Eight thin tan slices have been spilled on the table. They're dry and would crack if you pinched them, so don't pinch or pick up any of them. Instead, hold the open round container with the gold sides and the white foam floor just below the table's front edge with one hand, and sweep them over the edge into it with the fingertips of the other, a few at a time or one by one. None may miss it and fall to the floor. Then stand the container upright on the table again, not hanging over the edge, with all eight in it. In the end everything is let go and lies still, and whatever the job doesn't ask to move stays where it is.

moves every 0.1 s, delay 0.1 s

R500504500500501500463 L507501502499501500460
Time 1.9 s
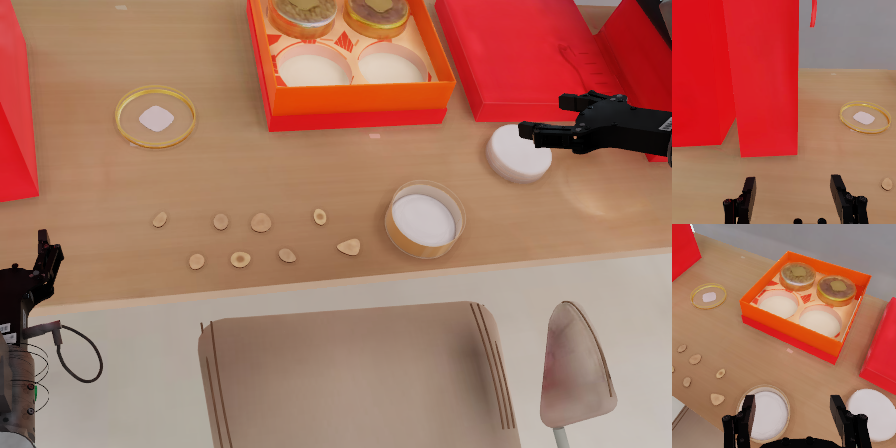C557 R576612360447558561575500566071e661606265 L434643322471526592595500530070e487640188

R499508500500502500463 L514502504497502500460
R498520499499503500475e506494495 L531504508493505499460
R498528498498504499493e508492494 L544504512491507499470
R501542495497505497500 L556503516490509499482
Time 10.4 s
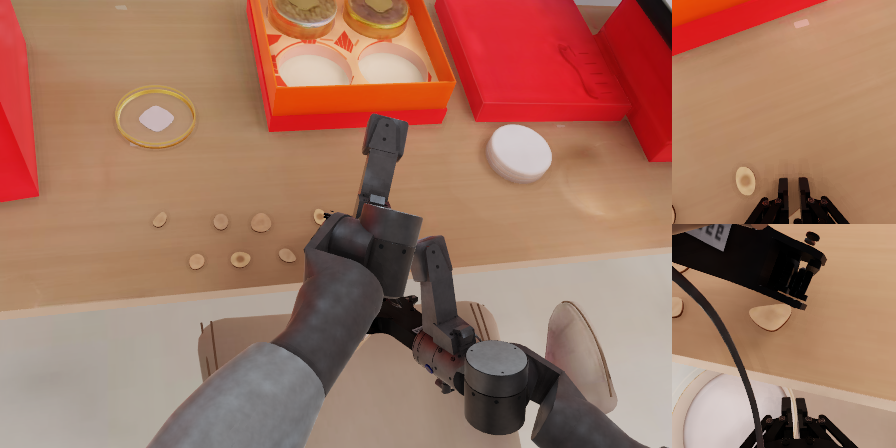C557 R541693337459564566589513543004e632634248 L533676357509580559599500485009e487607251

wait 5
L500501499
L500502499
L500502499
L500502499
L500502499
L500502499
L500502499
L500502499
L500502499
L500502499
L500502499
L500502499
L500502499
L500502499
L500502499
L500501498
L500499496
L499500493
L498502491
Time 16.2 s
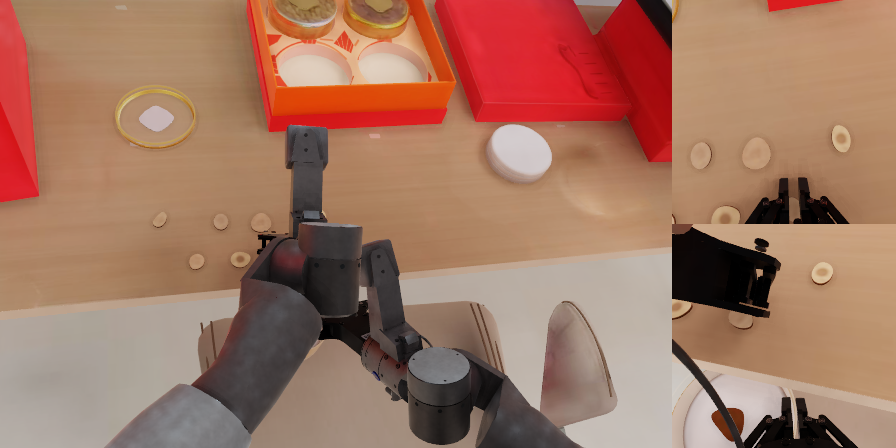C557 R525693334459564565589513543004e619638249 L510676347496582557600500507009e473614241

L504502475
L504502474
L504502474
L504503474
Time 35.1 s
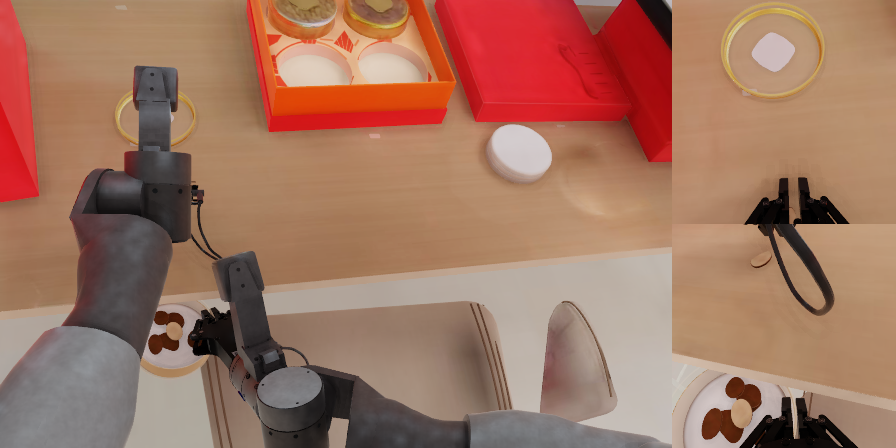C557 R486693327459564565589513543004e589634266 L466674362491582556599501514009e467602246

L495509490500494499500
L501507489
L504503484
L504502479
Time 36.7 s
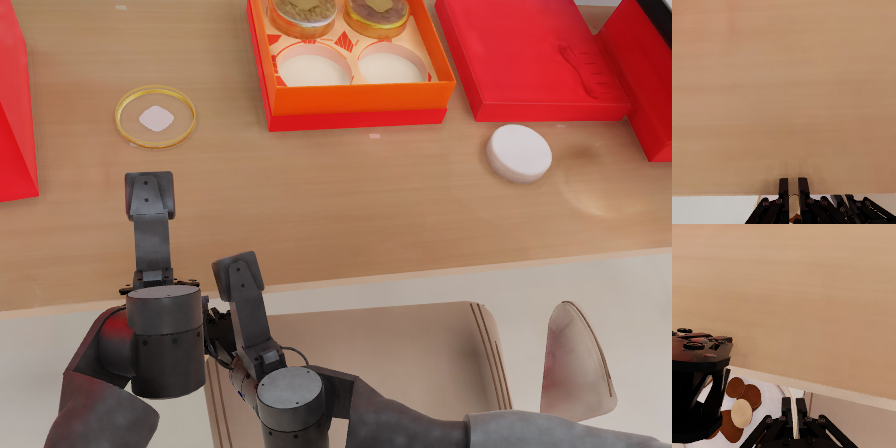C557 R486693327459564565589513543004e589634266 L471676325489582556598500519009e452618215

L501494492
L500488496
L493477499
L486470501
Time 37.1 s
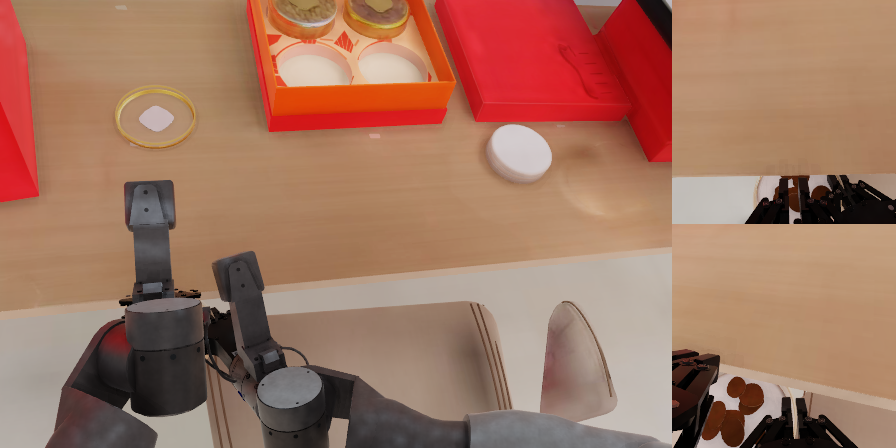C557 R486693327459564565589513543004e589634266 L471673323490583555598499519009e450617212

L466464504
L452464505
L455473504
L468483503
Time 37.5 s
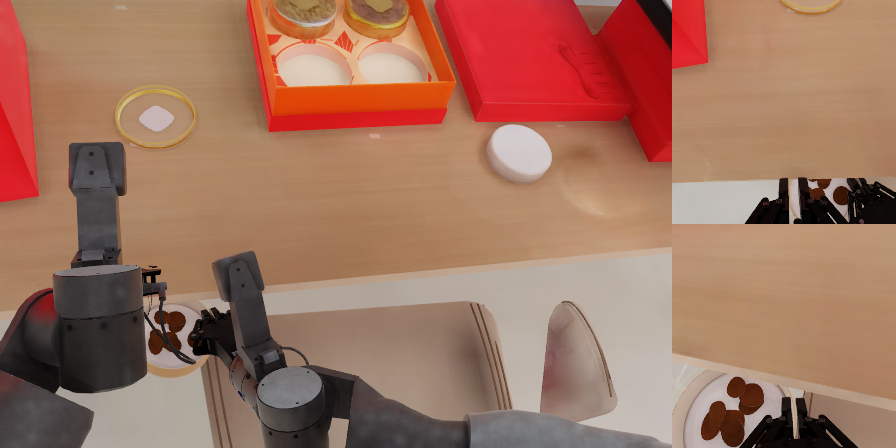C557 R486693327459564565589513543004e589634266 L457660325489582556598500519009e445612212

L486494501
L492497500e494493499
Le496495499
hold
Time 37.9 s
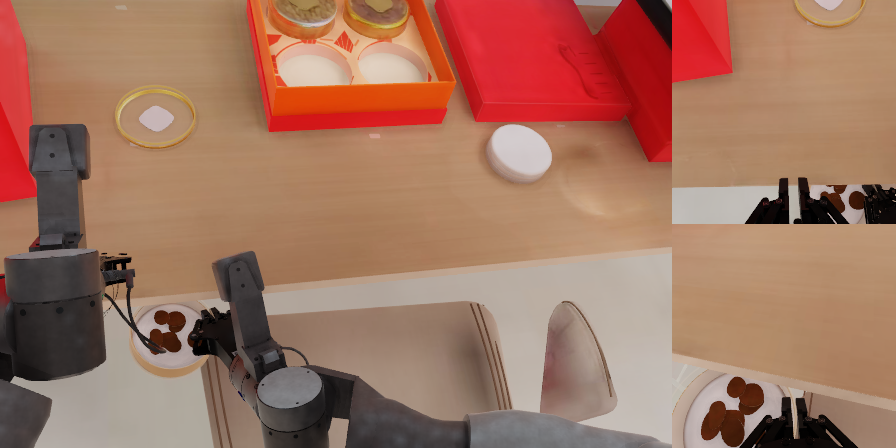C557 R486693327459564565589513543004e589634266 L453658325489582556598500519009e443609211

hold
hold
R505500496 L496496500502505500540
R510500493 L493491501503509500540
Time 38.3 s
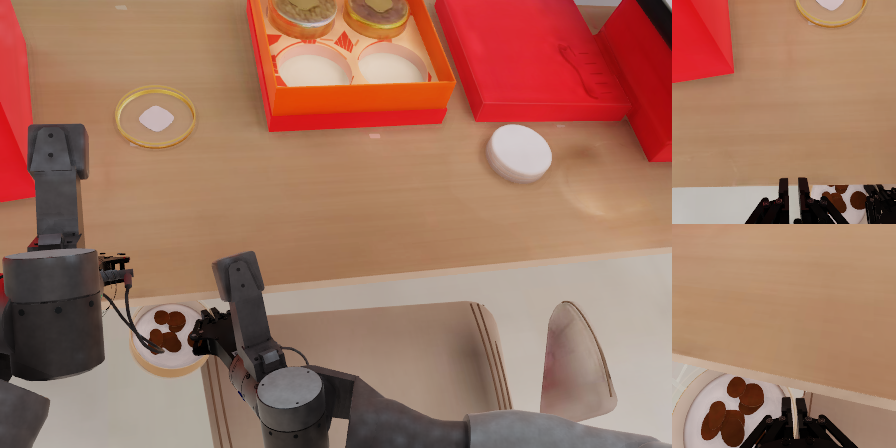C557 R486692327459563566589514543004e591634266 L454658325492582557599499516020e441607210

R524503482500500498497 L480485500506517501540
R535504474501500497497 L474481501508524501530
R539494472501499497497 L471485498507520502518e478463480
R540483475500499496497 L475490498505515502508e485472487
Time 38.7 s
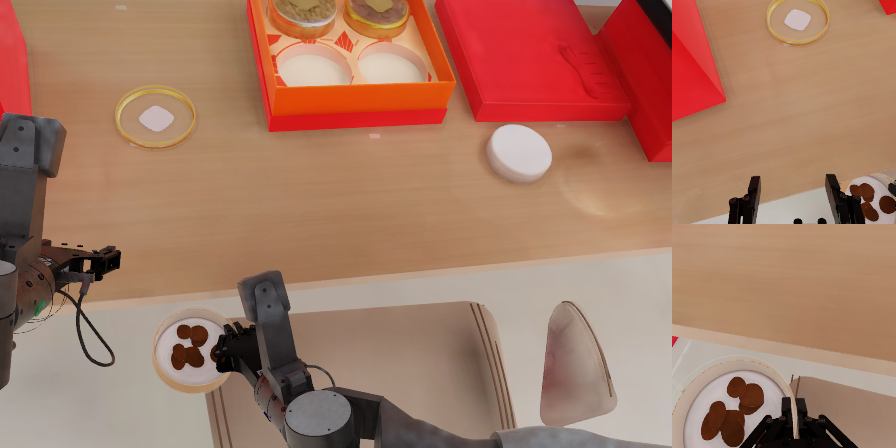C557 R498692319461564567590510543004e600636264 L447652326508575565599499489068e435599204

R530465487501499497497 L485496498501506501500
R522454496501500497497 L494499500
R518447505502500498497
R517447507502500498497
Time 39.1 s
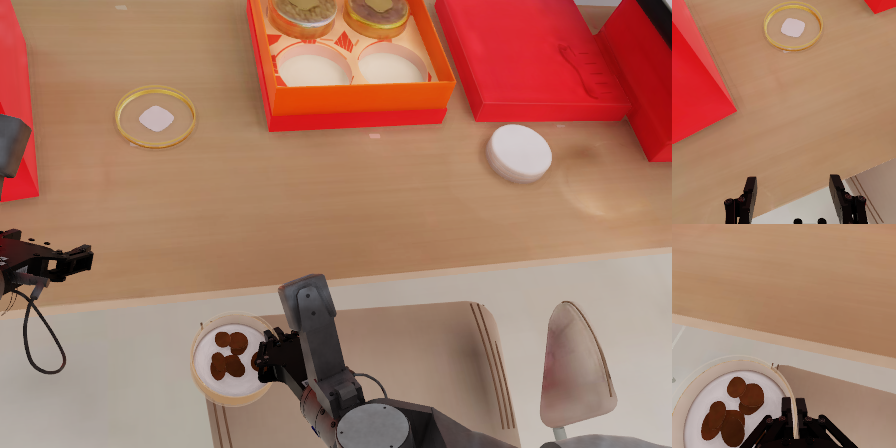C557 R508675316464565568590504543004e610636263 L443651326511575566599500484069e432594202

R512462526501500498497e501501496
R504474543502500499497e493501500
R503492552
R499500555500501499497
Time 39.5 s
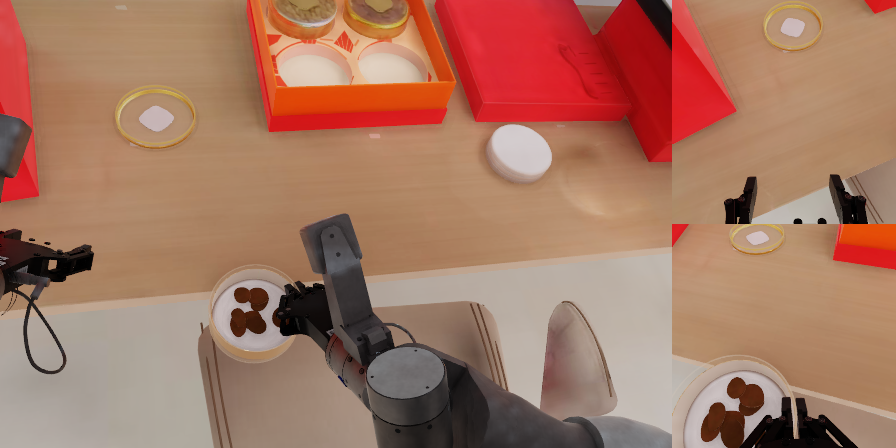C557 R511664330465564568590502544004e610635266 L443651326511575565599500484069e432594202

R500502558
R500500559
R500505553e488490520
R500510549e488491517
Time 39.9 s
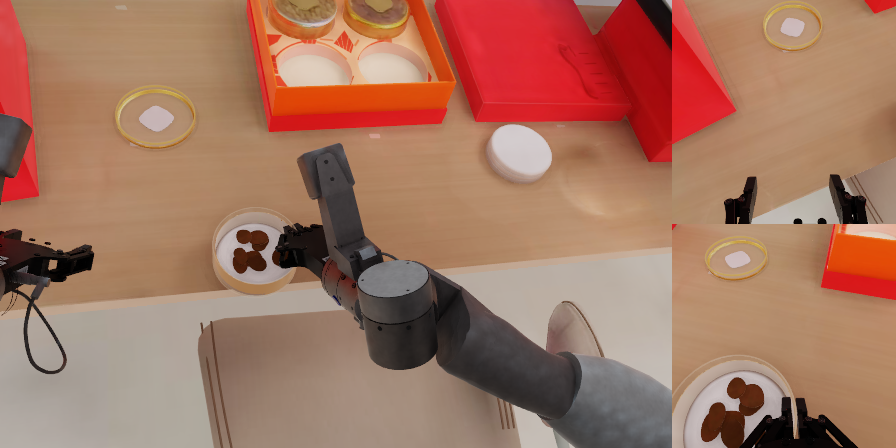C557 R511665352466564569590501544004e607631275 L443651326511575565599500484069e432594202

R500515529
R501514515
R499511503
R499507500
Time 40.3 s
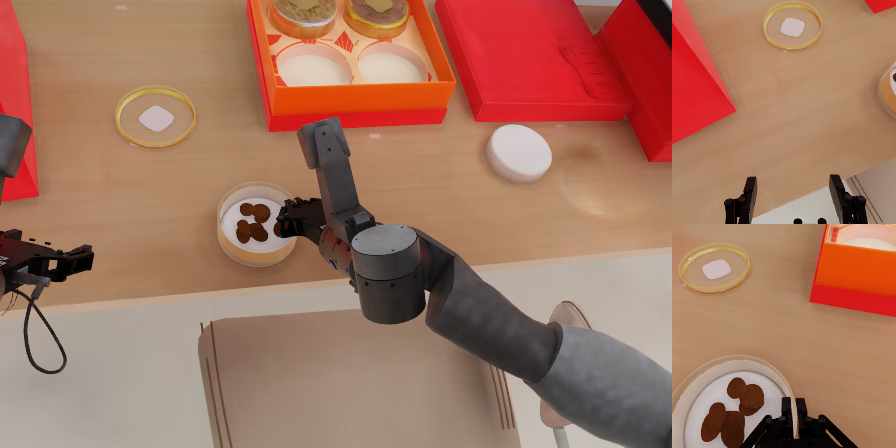C557 R511671360467565569590500543004e604630278 L443651326511575565599500484069e432594202

R499503499
hold
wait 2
R499501500500500499530
R499501500500500499530
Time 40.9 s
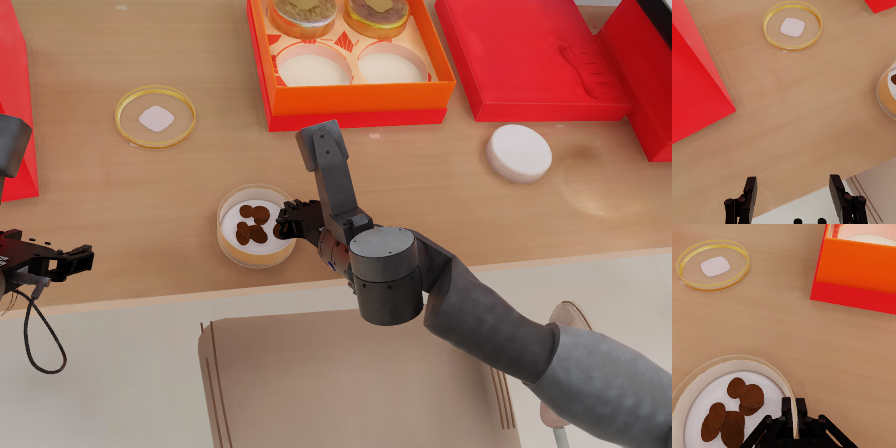C557 R511671360467565569590500543010e604630278 L443651326511575565599500484069e432594202

R500500500500500500523
R501500500500500500506
hold
hold
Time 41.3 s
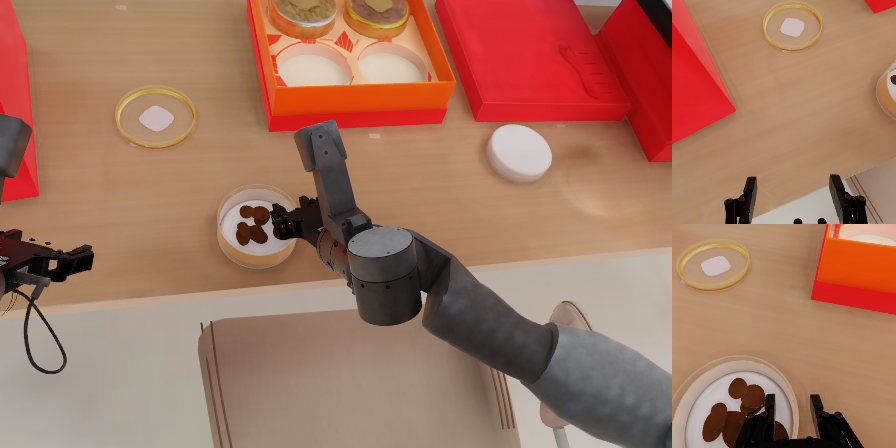C557 R510671360467565569590500543033e604630278 L443651326511575565599500484069e432594202

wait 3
R501495499
R501490498
R503477495
R506467492
R515460489
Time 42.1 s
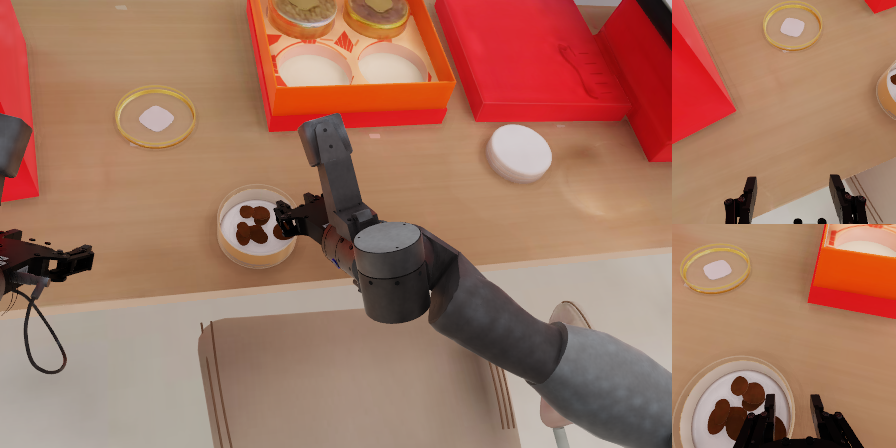C557 R512663357468565569590499543033e606630277 L443651326511575565599500484069e432594202

R523460486
R530470487
R531478488
R525489492
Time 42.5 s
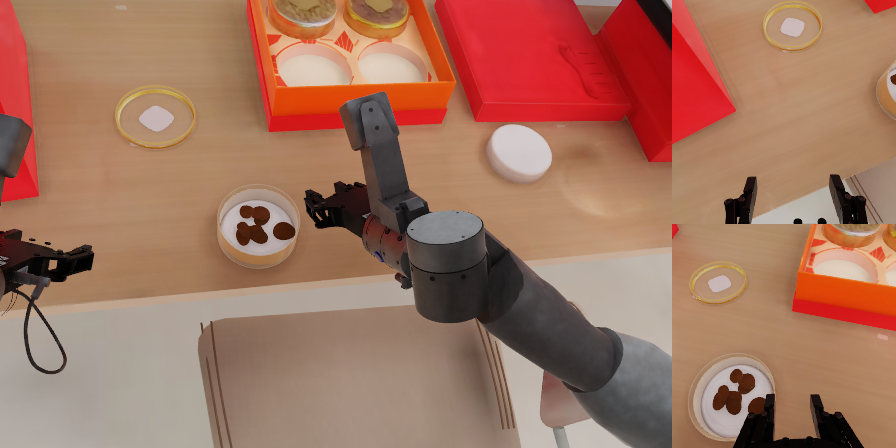C557 R523650352467565569590500543033e613631275 L443651326511575565599500484069e432594202

R516493495
R508498497
R503500499
hold
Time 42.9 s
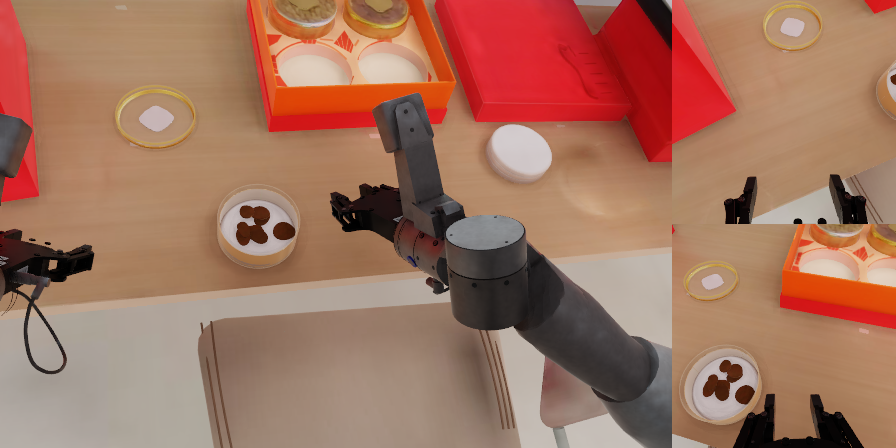C557 R527649351467565569590500543033e617631273 L443651326511575565599500484069e432594202

hold
hold
hold
hold
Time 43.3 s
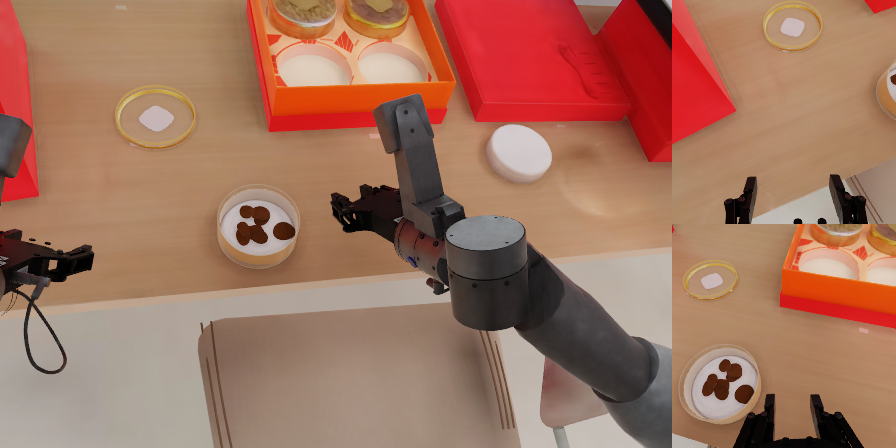C557 R527649351467565569590500543033e617631273 L443651326511575565599500484069e432594202

hold
hold
hold
hold
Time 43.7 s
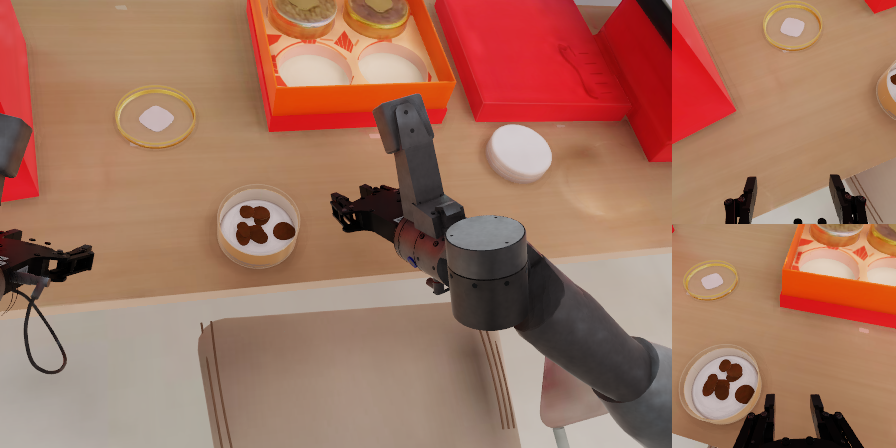C557 R527649351467565569590500543033e617631273 L443651326511575565599500484069e432594202

hold
hold
hold
hold
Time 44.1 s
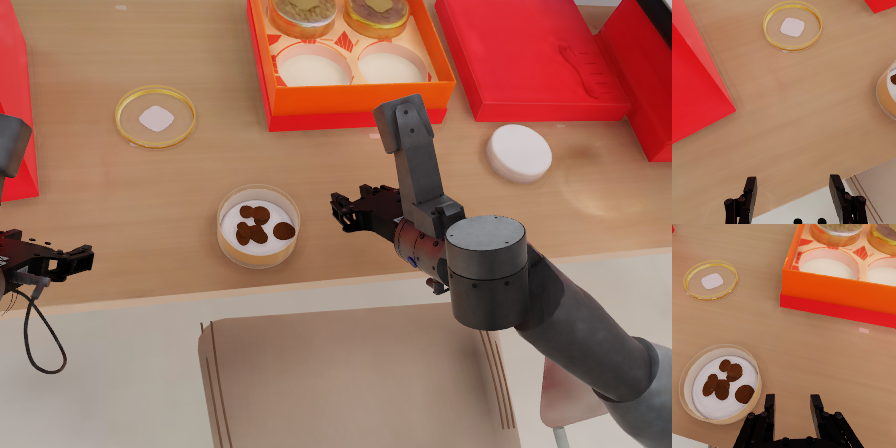C557 R527649351467565569590500543033e617631273 L443651326511575565599500484069e432594202

done
